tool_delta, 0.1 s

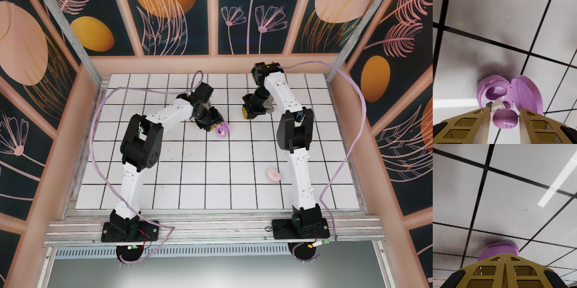R 128 874 615, -36 92 -15, 36 -1 -93, 0. L 3 896 591, 49 86 17, 80 -52 30, 20. Camera 953, 0 88 48, 100 0 0

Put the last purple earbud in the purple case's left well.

R500500500500500500500 L501497506500500500496
